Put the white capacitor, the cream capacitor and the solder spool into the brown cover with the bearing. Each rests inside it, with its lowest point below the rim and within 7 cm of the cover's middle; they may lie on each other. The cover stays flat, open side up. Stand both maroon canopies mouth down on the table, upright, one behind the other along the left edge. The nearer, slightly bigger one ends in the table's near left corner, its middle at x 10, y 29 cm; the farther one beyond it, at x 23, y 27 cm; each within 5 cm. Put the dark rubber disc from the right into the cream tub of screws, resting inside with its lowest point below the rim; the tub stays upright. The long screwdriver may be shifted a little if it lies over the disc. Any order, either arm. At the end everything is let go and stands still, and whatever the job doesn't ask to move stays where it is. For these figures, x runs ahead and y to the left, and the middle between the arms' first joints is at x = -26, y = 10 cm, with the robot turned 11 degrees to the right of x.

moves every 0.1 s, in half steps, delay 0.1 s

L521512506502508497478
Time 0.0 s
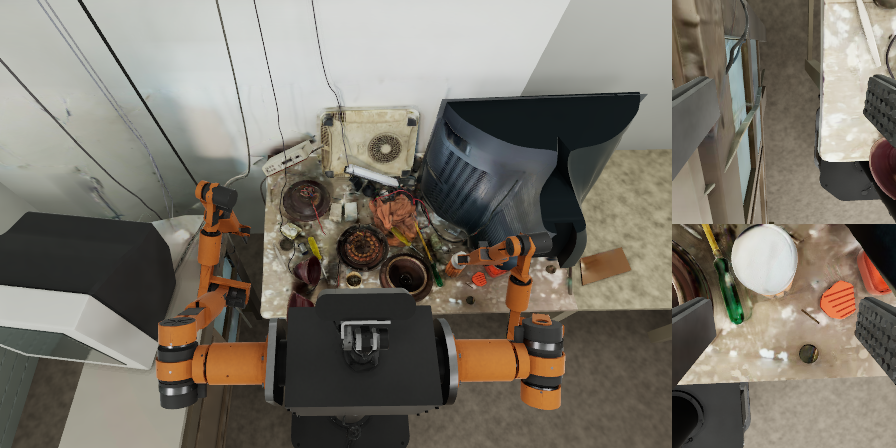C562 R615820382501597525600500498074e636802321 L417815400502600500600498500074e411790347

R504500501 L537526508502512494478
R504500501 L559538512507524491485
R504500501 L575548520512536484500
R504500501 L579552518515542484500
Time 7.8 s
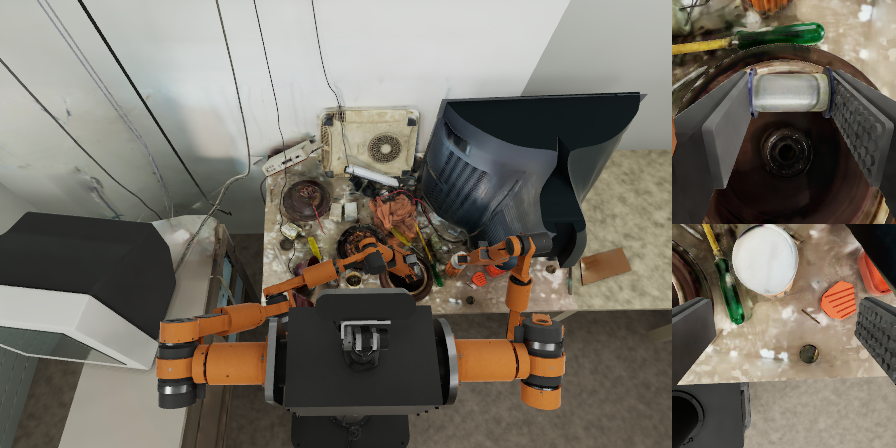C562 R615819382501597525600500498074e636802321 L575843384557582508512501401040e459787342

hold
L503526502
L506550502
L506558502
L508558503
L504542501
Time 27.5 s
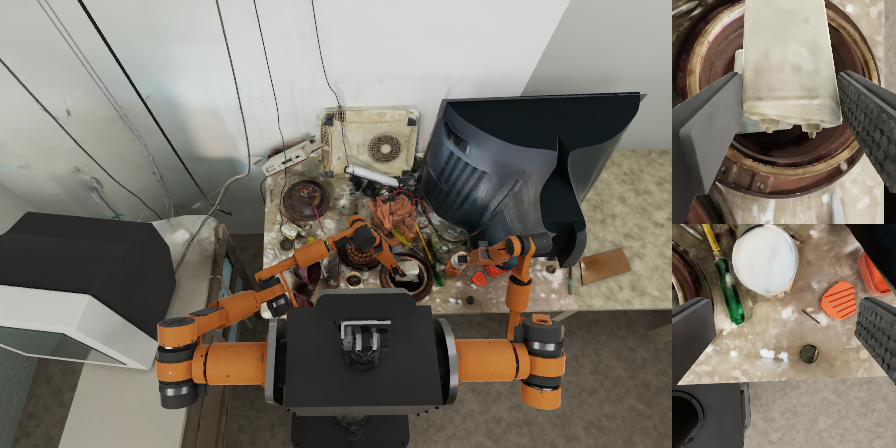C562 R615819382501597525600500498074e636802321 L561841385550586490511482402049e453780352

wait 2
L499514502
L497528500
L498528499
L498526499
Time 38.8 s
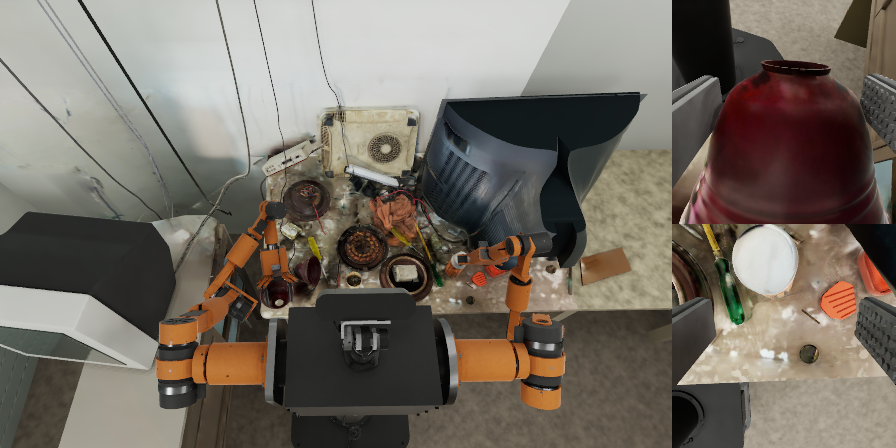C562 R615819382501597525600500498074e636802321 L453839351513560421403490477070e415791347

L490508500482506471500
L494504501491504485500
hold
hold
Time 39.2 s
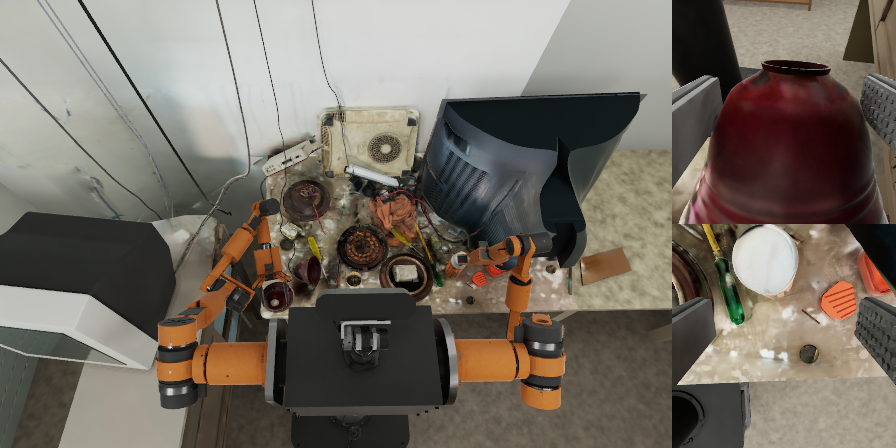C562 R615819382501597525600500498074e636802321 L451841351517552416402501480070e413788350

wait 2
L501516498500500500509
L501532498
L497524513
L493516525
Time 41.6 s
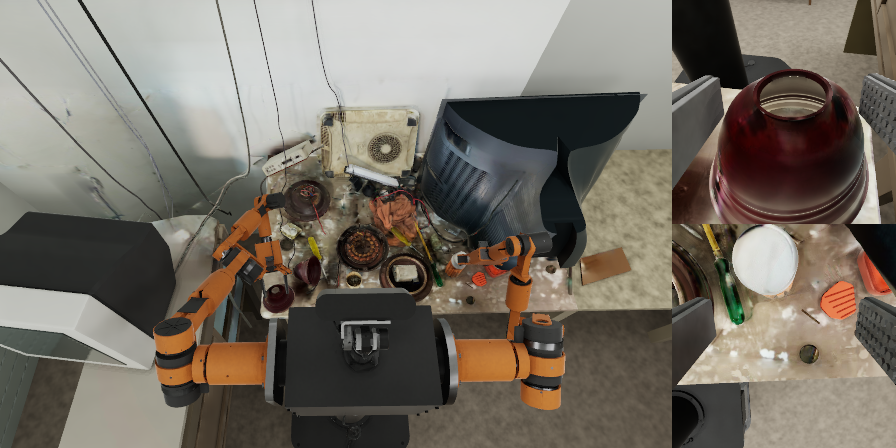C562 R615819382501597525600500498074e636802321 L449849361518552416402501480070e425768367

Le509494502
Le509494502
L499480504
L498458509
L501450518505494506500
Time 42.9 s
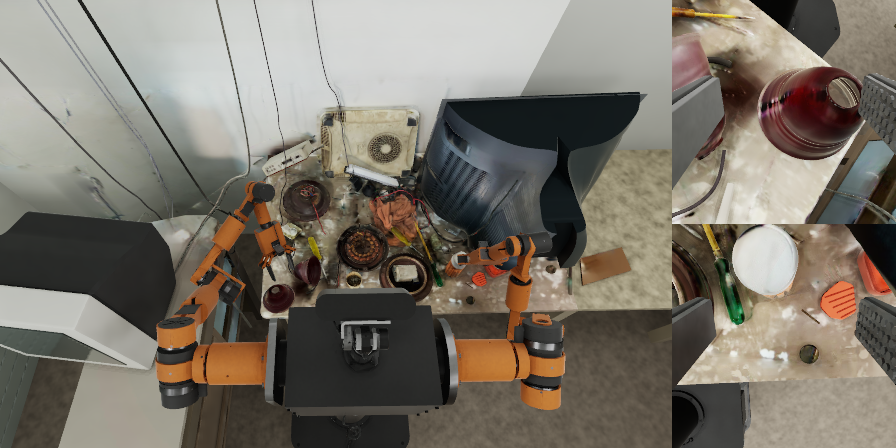C562 R615819382501597525600500498074e636802321 L458837378523584450431478431070e407784353

L519500537527454521500e510536465
L519500540525452520500e518534466
L524498541523452516500
L520498536520462510500
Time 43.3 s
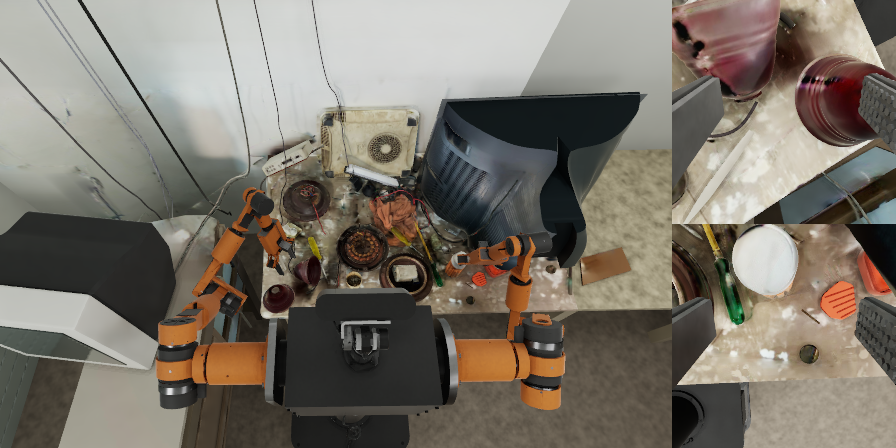C562 R615819382501597525600500498074e636802321 L461837387524594477466486407070e408790347

L518498532516472505500
L509500517509486502500
hold
hold
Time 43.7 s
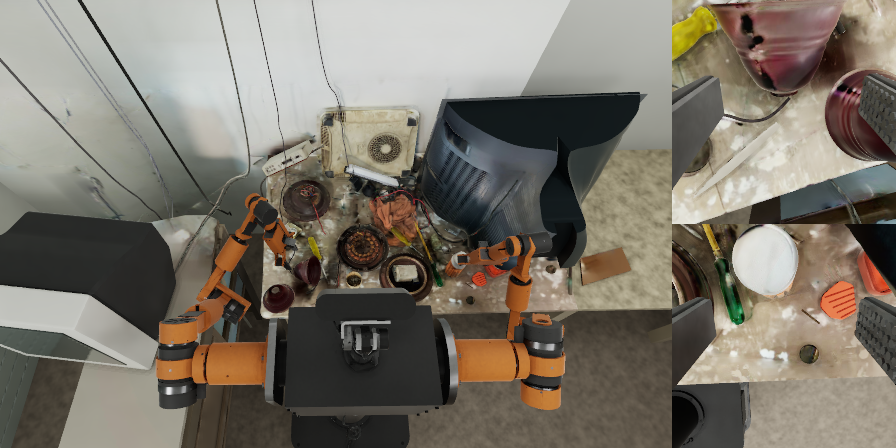C562 R615819382501597525600500498074e636802321 L464837391524596487478492403070e410793343

hold
L504526498497496488500
L508552496495492474500
L503560492493490469500
L503558492492492468500
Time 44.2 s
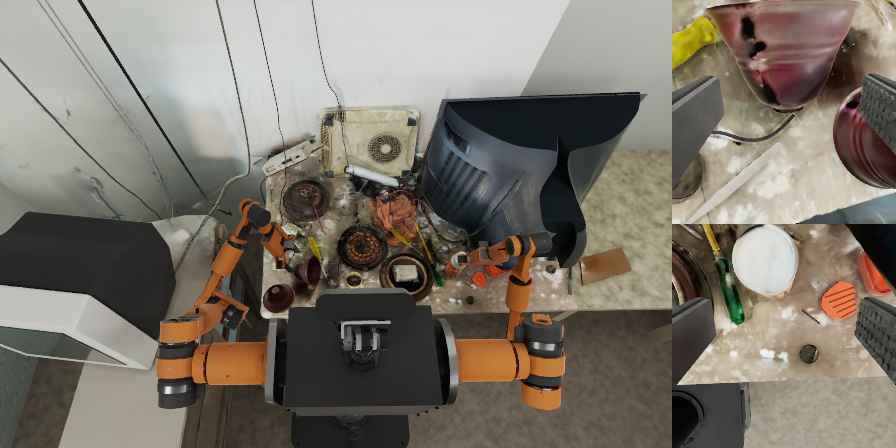C562 R615819382501597525600500498074e636802321 L466845391540591485480493402070e407797337

L505556494494492472500
L506554495493492477500
L508544493495496486500
L508534496
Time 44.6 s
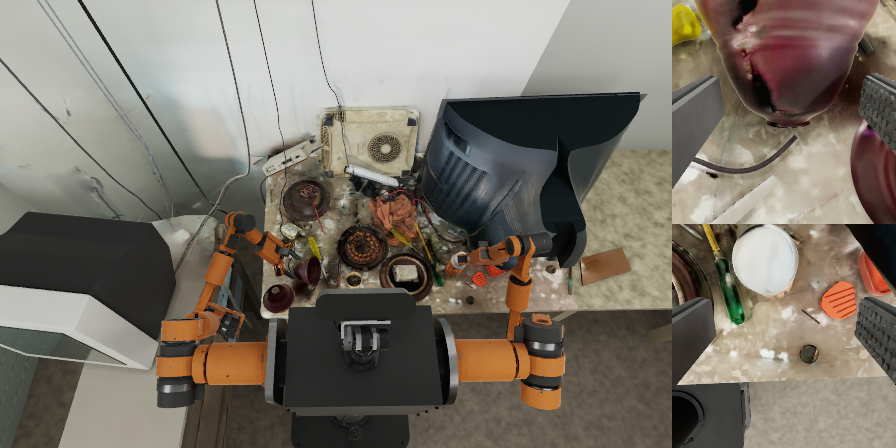C562 R615819382501597525600500498074e636802321 L466857390555582484484491402070e405800330

L511530496
L511528496
L507516498
L503504500
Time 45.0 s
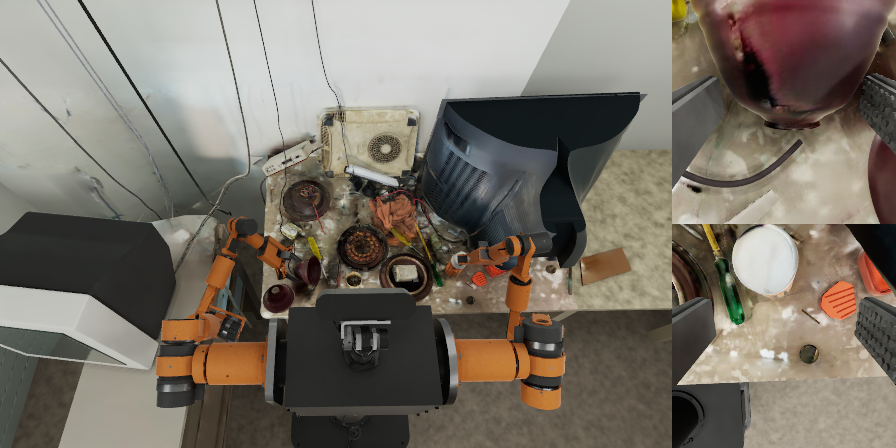C562 R615819382501597525600500498074e636802321 L468862389555582484484491402070e406801329

L500500500500500497495
L500500500501500498495
L500500500500500500495
L500500500500500500492
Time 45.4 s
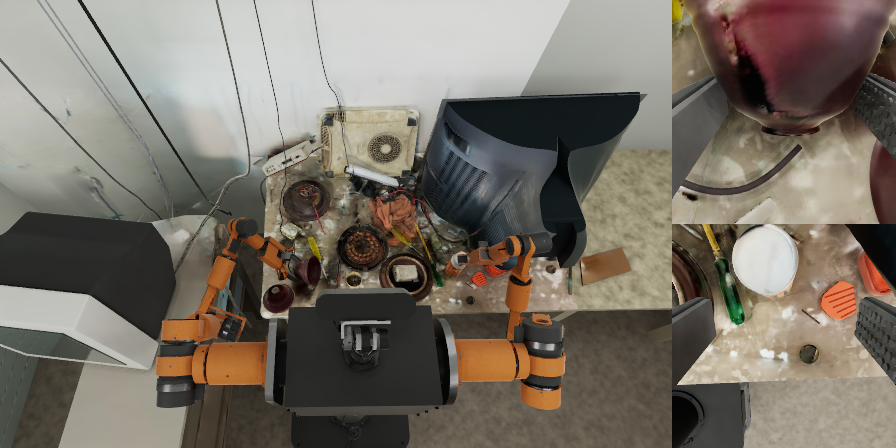C562 R615819382501597525600500498074e636802321 L469862389556582484484492402066e406802329

L500500500500500500492
L500500500500500500492
L500500500500500500495
L500500500500500500506
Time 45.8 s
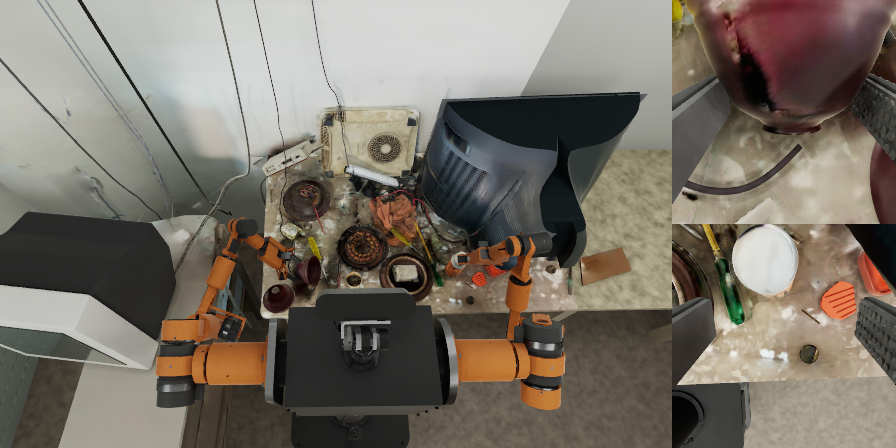C562 R615819382501597525600500498074e636802321 L469862389556582484484492402065e406802329

hold
hold
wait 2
L495468504505502506500
L491436505510504513500
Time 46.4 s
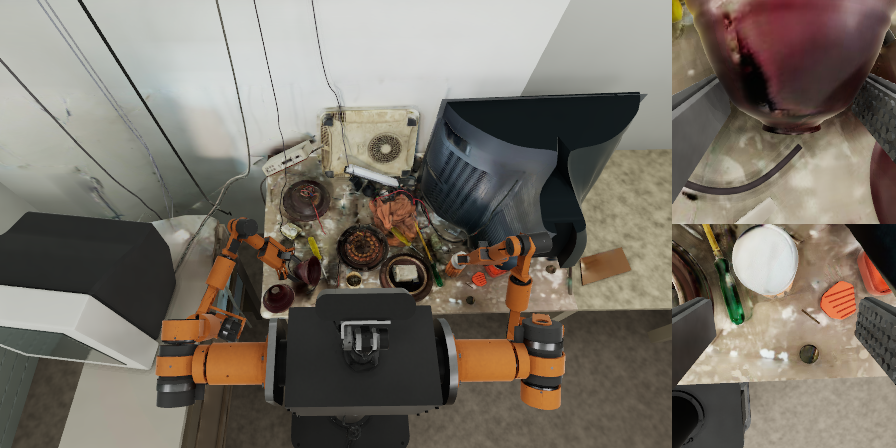C562 R615819382501597525600500498074e636802321 L468859389554583485484493402065e406801329

L481436511519506525500
L476446514526508535500
L472456516527510536500
L469466517526510538500
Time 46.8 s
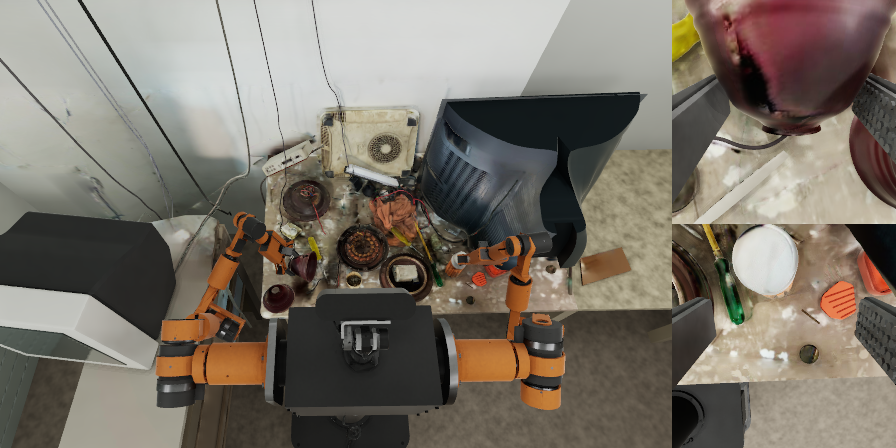C562 R615819382501597525600500498074e636802321 L464847392533594498478505403065e406800332

L467474517523510538500
L468478518523512538500
L468482518522510540500
L468484518521510542500
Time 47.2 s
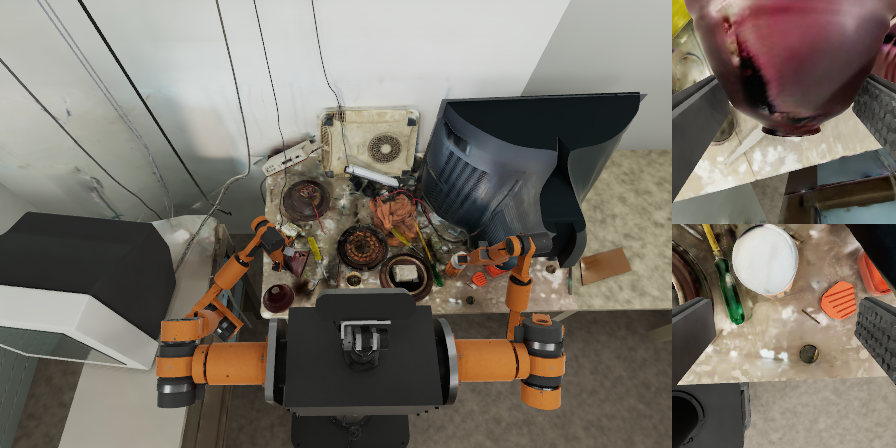C562 R615819382501597525600500498074e636802321 L456843395504599513468514406065e406798337

L468486518519512540500
L467490517519510540500
L467494517518508542500
L469496517515510542500e539506502
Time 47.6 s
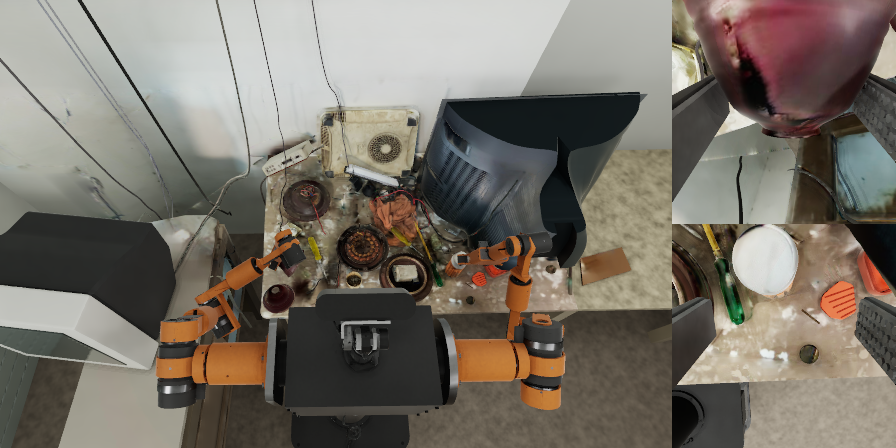C562 R615819382501597525600500498074e636802321 L448841399474592528456515411066e410796341

L471496518514510544500e546512493
L473500515514506544500
L475504513513506543500
L475506513511508544500
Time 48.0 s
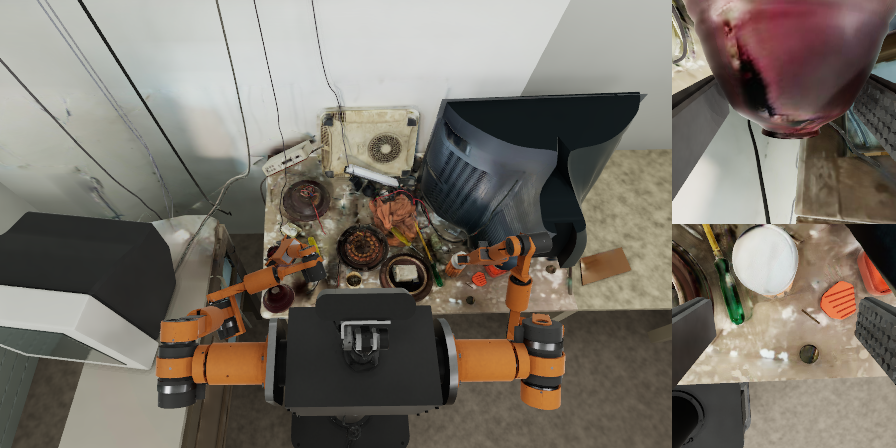C562 R615819382501597525600500498074e636802321 L442842402448576539447507416066e417797340

L481506511510506536500e544524469
L491508505508502526500
L496506502503500512500
hold
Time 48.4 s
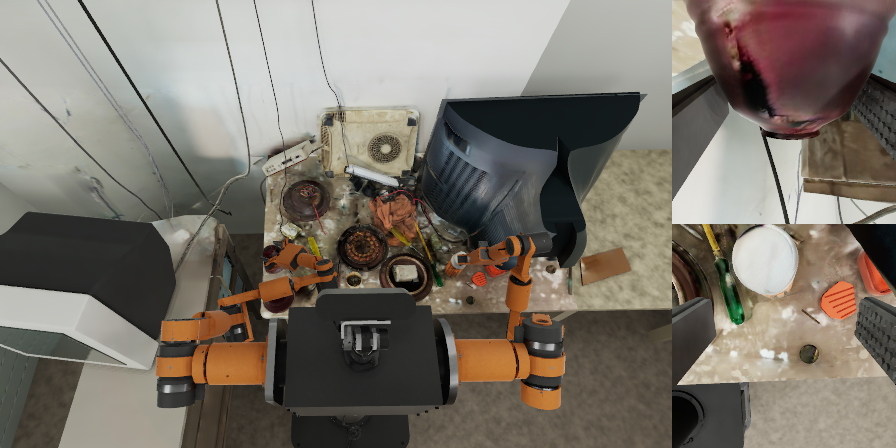C562 R615819382501597525600500498074e636802321 L438843404434561544444500417066e423799338

hold
hold
L501512498500500500509
L501526498
L508524496
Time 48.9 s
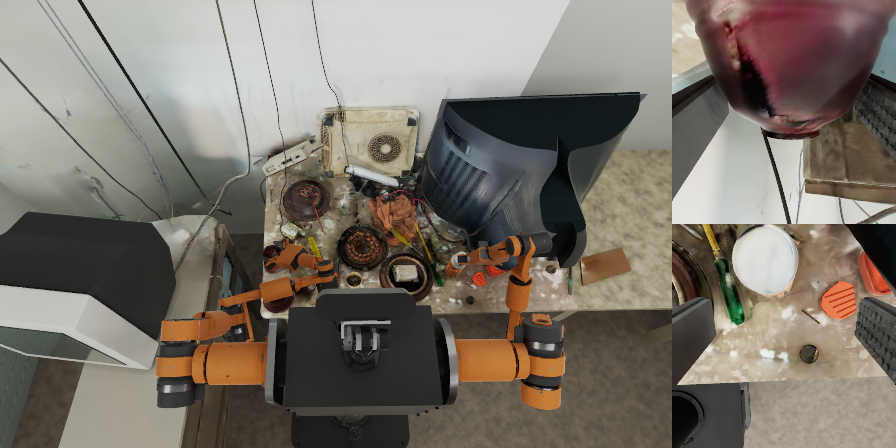C562 R615819382501597525600500498074e636802321 L439845404435561544444500417066e425800336

L513520493e531522460
L519516489e538526451
L523516480
L523516483
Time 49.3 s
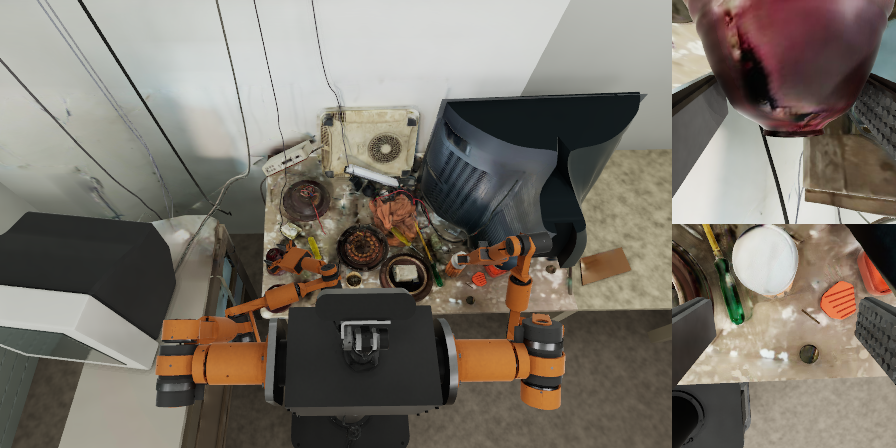C562 R615819382501597525600500498074e636802321 L443849401435561544444501417066e429803330

L521516486
L513510493e525512471
L504504498e517510475
L502504497
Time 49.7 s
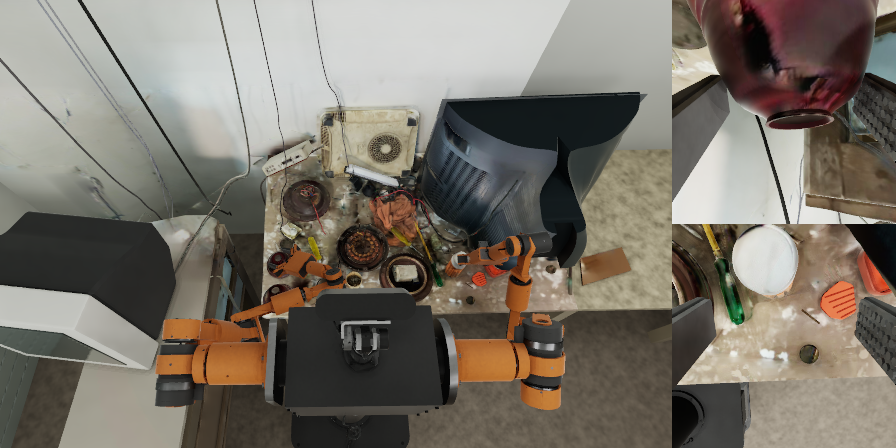C562 R615819382501597525600500498074e636802321 L445850400434561545444501417066e433805327

hold
hold
L501502498500500500514
L501502498500500500507
L500502497497502500505
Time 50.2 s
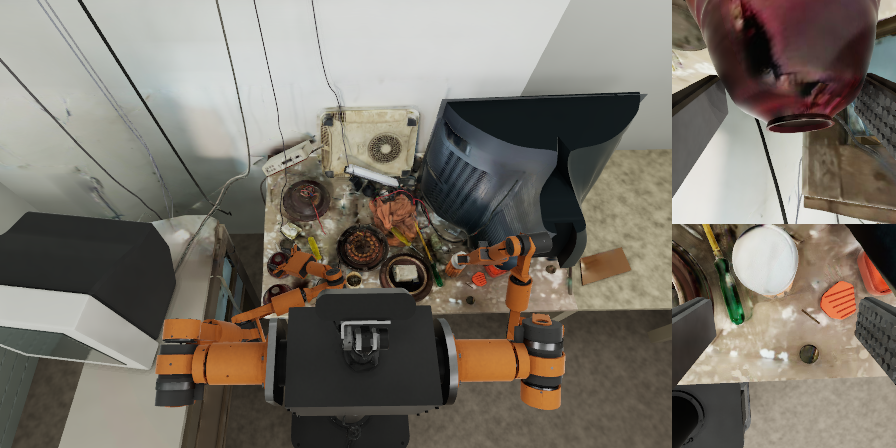C562 R615819382501597525600500498074e636802321 L445851400434561545444501417070e433805326

hold
hold
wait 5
L503478500
L505458496
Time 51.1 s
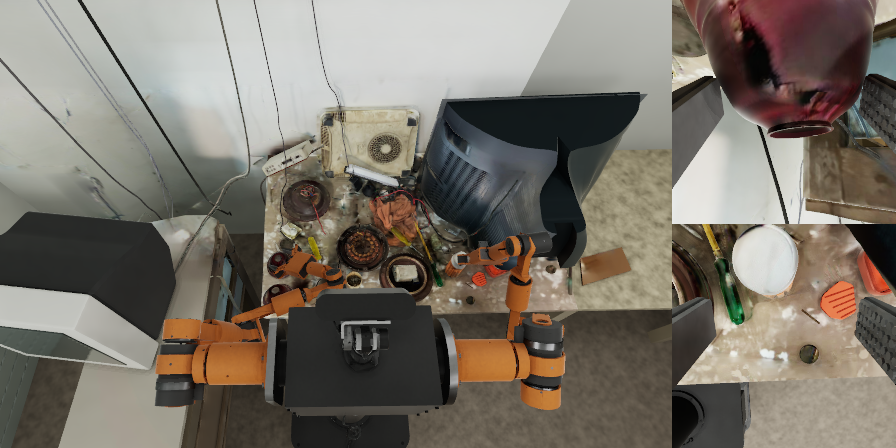C562 R615819382501597525600500498074e636802321 L446849399435562544444500417070e434805326

L493444502e511502493
L481434508e506502495
L448446525
L418460540
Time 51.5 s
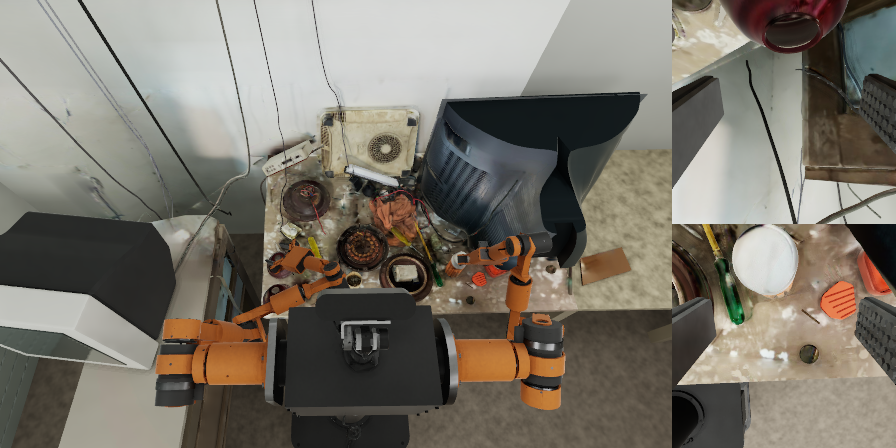C562 R615819382501597525600500498074e636802321 L441837402436562545443500418070e431804327

L408464547
L409464546e447494512
L426470537e464498505
L445478526
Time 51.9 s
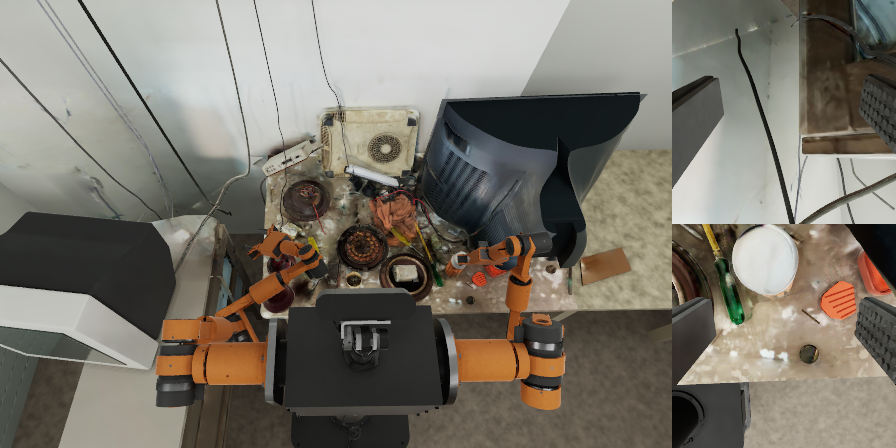C562 R615819382501597525600500498074e636802321 L422829411435561544443500418070e421803331

L472490514
L492498504
hold
hold
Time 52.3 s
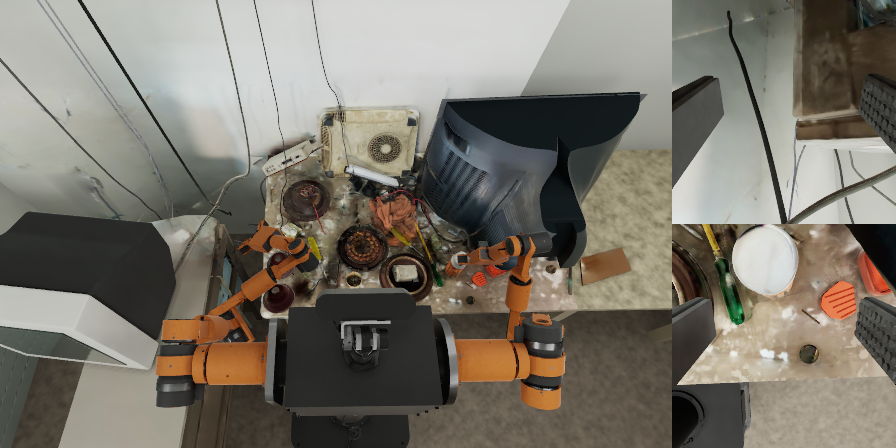C562 R615819382501597525600500498074e635802322 L418828413434561544444500417070e417802331

R494508524499504502465
R489514550498510503465
R481518577496518505474
R475524594496524505494
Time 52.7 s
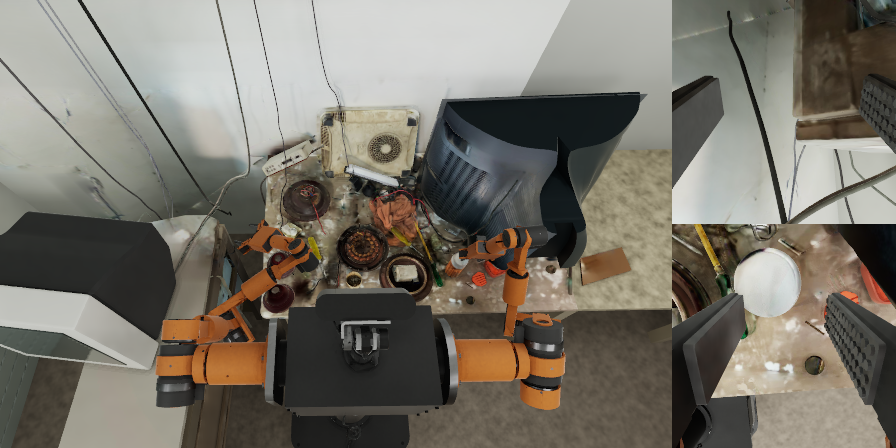C562 R613822392501597523599502489034e631801327 L418828413434561544444500417070e417802331

R469528600495530506505
R469530600493534509500
R462536595490542510500
R459540592490552510500
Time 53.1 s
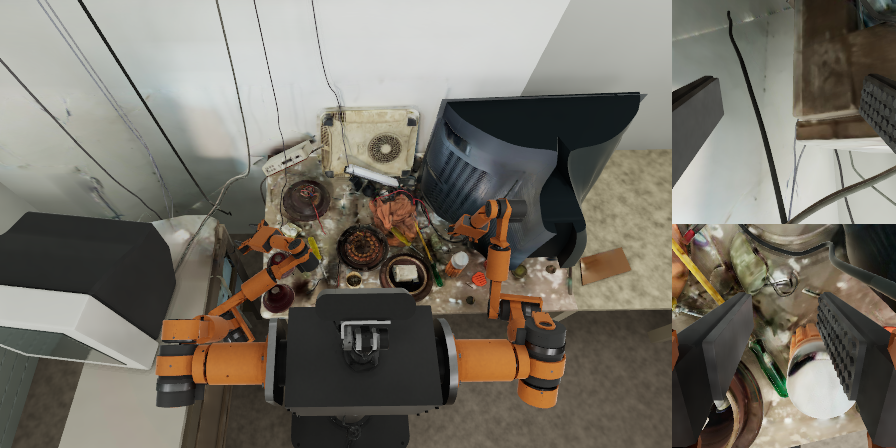C562 R607830414500599517592506461037e619796340 L418828413434561544444500417070e417802331

R452546579487564510500
R448554564484574511500
R446558524484574508500
R443560489485572506500
